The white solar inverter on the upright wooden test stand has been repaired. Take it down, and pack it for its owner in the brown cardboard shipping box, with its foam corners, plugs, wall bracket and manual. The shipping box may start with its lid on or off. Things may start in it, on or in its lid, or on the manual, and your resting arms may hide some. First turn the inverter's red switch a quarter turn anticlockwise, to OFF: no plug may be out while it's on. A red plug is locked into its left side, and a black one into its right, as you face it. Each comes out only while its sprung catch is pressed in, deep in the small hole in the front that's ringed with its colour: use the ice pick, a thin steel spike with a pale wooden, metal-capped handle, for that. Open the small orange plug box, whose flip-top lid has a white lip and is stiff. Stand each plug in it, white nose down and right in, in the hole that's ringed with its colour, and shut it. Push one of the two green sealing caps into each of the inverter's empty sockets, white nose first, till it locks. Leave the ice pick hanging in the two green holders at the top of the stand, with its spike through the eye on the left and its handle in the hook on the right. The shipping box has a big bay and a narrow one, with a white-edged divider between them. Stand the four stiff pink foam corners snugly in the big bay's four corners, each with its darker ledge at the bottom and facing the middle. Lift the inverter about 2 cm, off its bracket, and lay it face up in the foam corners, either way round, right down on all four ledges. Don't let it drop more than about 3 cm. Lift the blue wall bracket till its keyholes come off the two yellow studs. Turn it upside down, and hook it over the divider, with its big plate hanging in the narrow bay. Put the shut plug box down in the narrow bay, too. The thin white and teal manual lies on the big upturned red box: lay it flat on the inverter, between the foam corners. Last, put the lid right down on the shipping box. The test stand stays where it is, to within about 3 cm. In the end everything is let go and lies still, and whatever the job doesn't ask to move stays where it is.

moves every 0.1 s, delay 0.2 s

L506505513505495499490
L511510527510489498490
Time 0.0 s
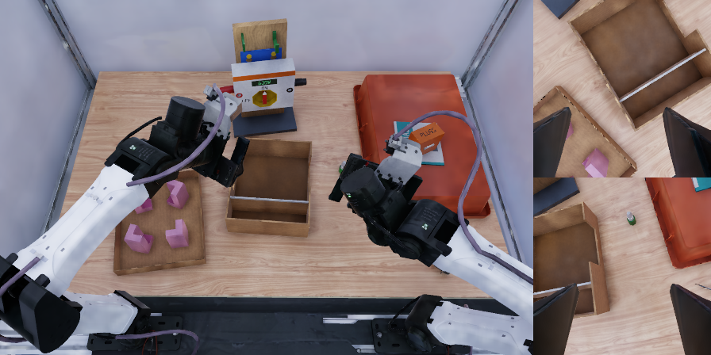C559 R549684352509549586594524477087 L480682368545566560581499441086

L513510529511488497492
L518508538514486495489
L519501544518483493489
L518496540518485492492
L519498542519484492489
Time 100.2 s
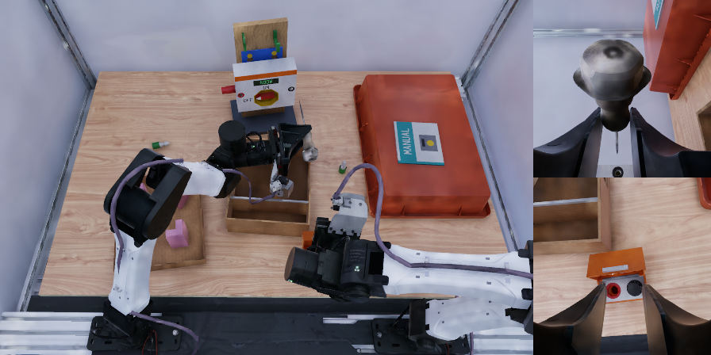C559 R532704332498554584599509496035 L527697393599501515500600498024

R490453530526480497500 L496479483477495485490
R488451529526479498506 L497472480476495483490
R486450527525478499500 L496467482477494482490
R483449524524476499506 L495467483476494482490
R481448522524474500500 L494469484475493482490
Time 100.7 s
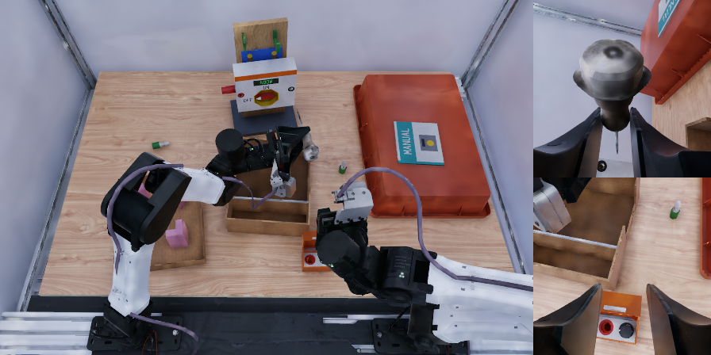C559 R533694342480531593598503520044 L526693389597492521514596474024

R481448520525473500507 L494471484474493483490
R481449519525472501500 L494474484474493483490
R480447517526471501506 L494475485474493483490
R479445515527470501500 L493477486474493483490
R479445513528469501505 L492479486473493483490
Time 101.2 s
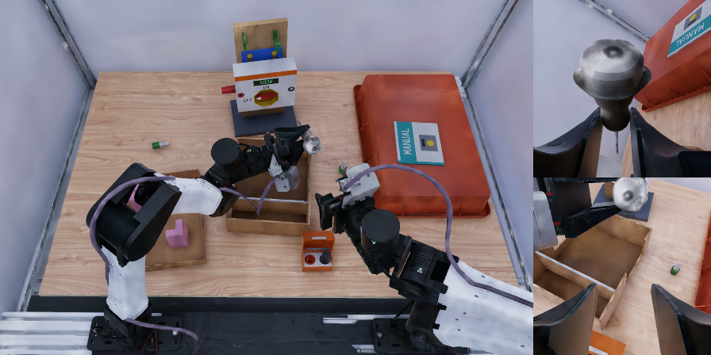C559 R532683352460513591591493541052 L526683383593482532533581451024

R479445510528469501500 L492480486473493483490
R478445509528469501500 L492482486472493483490
R477445507529468501500 L493485486472493484490
R478442507530468501500 L493488487471493485490
R480434505532468502500 L493490488470493486490
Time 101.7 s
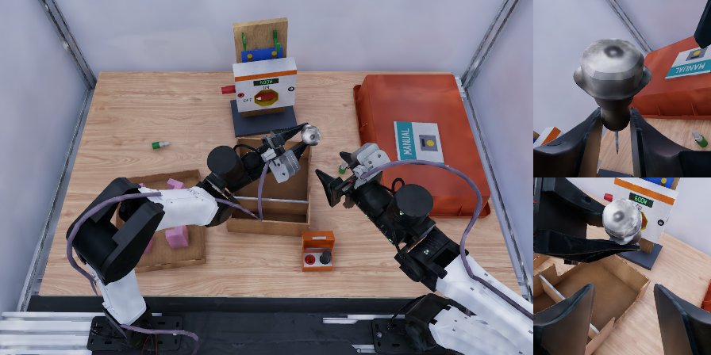C559 R531673361438497578578481560056 L524673378586473544551556435024

R482435497529474503500 L493498492477495490490
R484437489526481504500 L494505496484496494490
R487446484522487504500 L496512500490497498490
R491455487517492504500 L498516500492498501490
R494460491515494504500 L499514498494499502490
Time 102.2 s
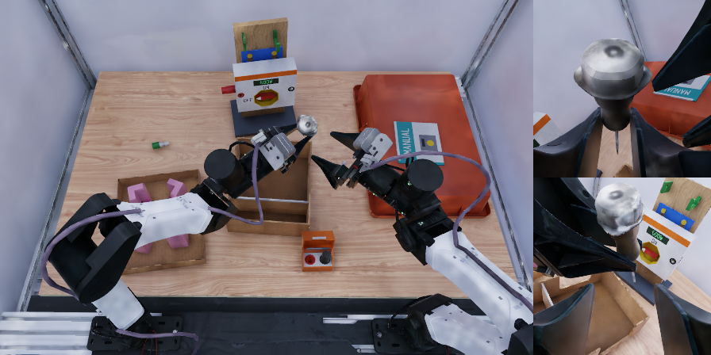C559 R528668365422487561562472573056 L523667376579472554561534428024

R496462492514496503500 L499513497496500502490
R497466494512497503500 L500509497497500501490
R499476495509499502500 L500503497
R499489497504499501500 L500498498
L499496499
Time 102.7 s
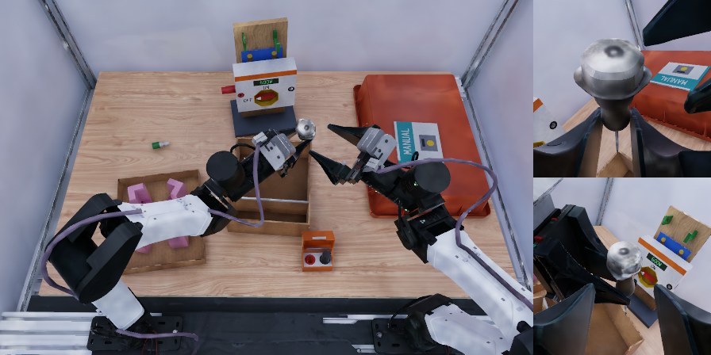C559 R526658363420478555559464572056 L522671376579477556561531427024

R500505502 L499497499
R500505502 L499496499
R500505502 L499496500
R500505502 L499497500
R500505502 L500498500
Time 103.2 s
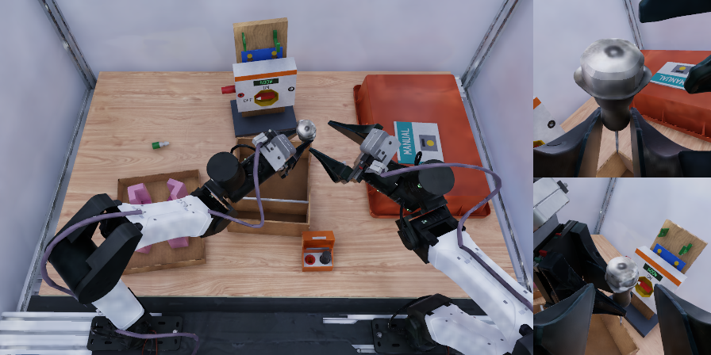C559 R526656362419476554559463572056 L522671375579477556561531427024

R500505502 L500498500
R500504502 L500498500
R500504502 L500498500
R501503501
R501502501
L500498500
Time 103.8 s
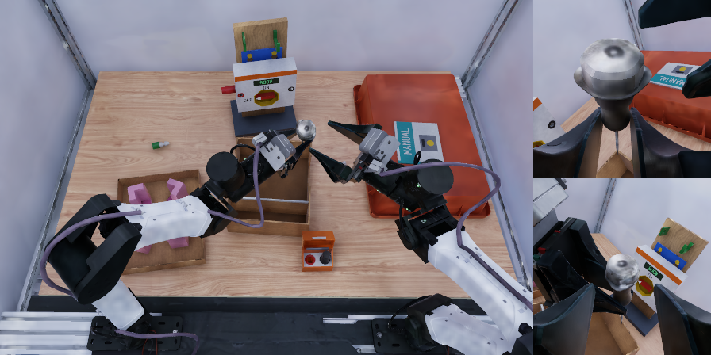C559 R526657362419477554559464572056 L522671375579477556561531427024

hold
hold
hold
hold
hold
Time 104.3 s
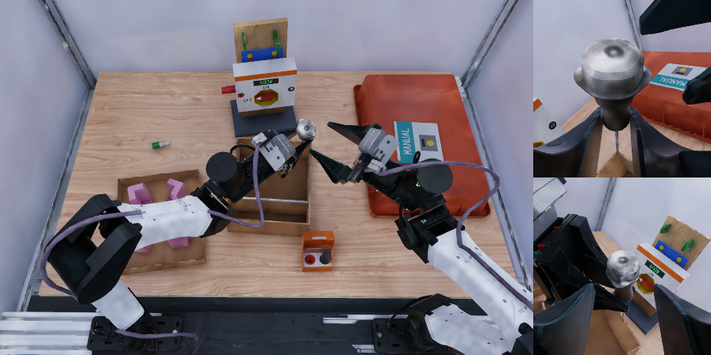C559 R526658362419478554559464572056 L522670375579476556561531427024

hold
R494498503
R488497506
R489497507
R488497508
R491496508
R490494508
R493495506
R495495505502501501500
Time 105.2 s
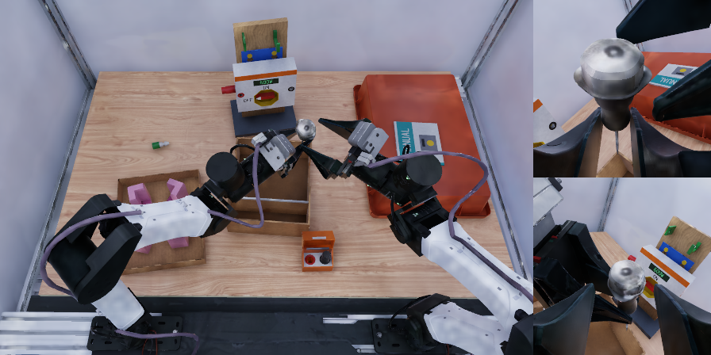C559 R521658365419479554558466574056 L522670375579476556561531427024

R495493505503501501500
R493493505503501501500
R492493505503500501500
R493493505503501502500
R496492504504501502500
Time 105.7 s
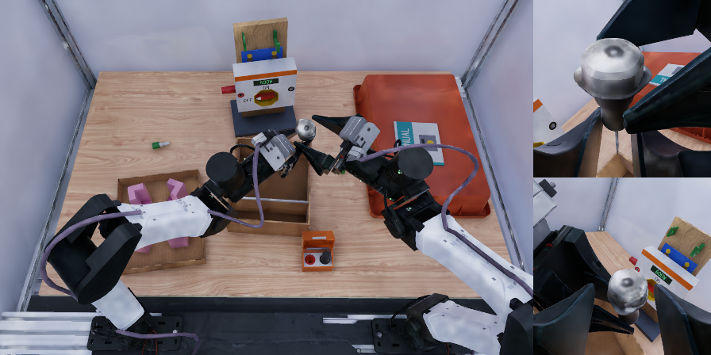C559 R518658367419480555558467574056 L522670375579476556561531427024

R498491502504501502500
R500490500504501502500
R500490500504500502500
R500491499504500501500
R500491499504500501500
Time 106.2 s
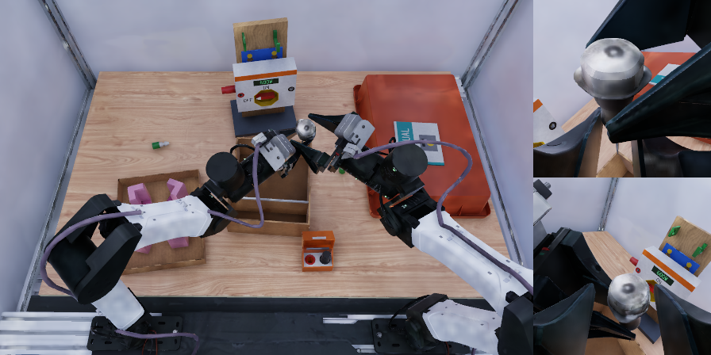C559 R517658368419480555559467574056 L522670375579476556561531427024

R500492499504500501500
R500494499503500501500
R500496499
hold
hold
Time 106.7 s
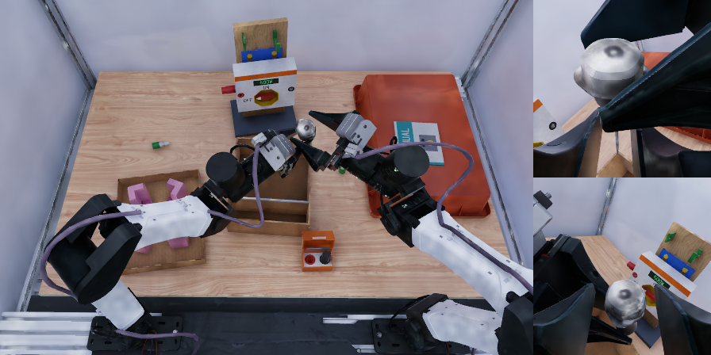C559 R517656368419477555559465573056 L522670375579476556561531427024

hold
hold
R500502501500500500493
R500504501500500500493
R500504501500500500460
R500505501499500500460
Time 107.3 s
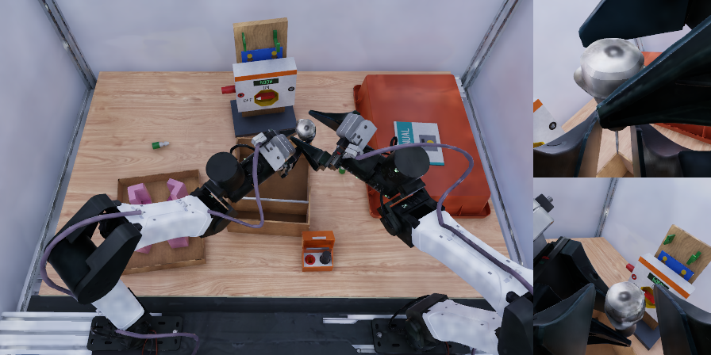C559 R517655368419476554559465573050 L522670375579476556561531427024

R500506501498500499460
R500507502498500499466
R500507502498500499466
R500507502498500499466
R500507502
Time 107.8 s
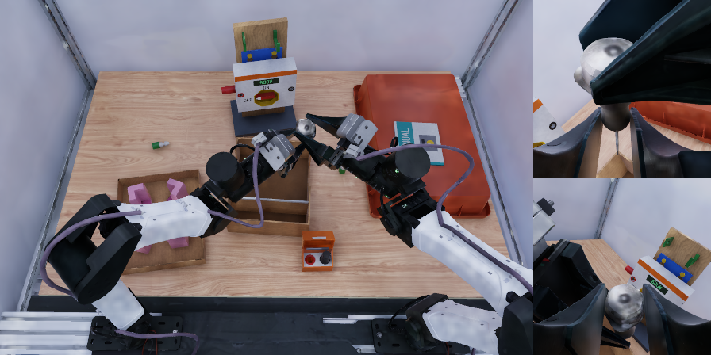C559 R517655368419476554559464572035 L522670375579476556561531427024

R500507502
R499507501
R499506501
R499506500
R500506501
R500505500
R500505500
R499505499
R499505499
R499505500
R500505500
R500505500
R500505500
R500505500
R500505500
R499505500 L500499500500500500518
R499504500 L500499500500500500518
R499504500 L500499500500500500517
R501496499
R502485497505500503490
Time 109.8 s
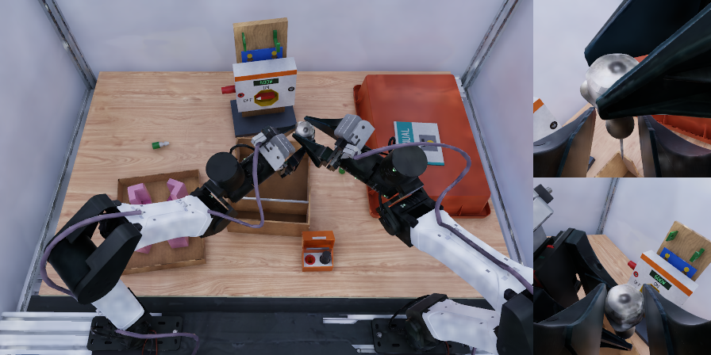C559 R517660368419482555558467574035 L522670375579475557562531428041

R502484497506500503490
R501484496505500503490
R501484497505500503490 L492504495
R502485497505500503490 L484507489
R502487499504501502490 L477510484
R501492499503500502490 L472515481
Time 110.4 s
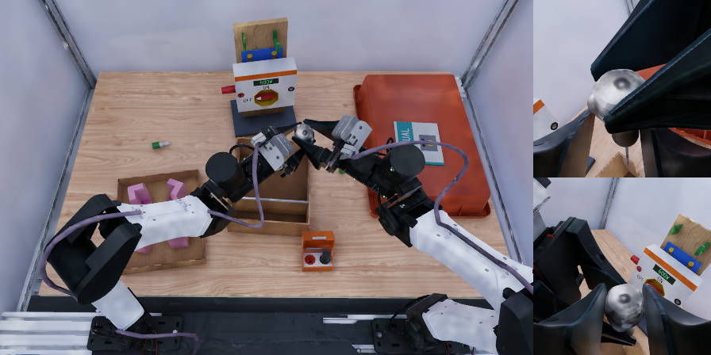C559 R517659368419480555558466574035 L521669375579475556562531428041

R500496500 L470517492493500496500
L467519503487500491500
L465521512480500487500
R499503501 L466523513477501484500
R499503501 L469521510476503482500
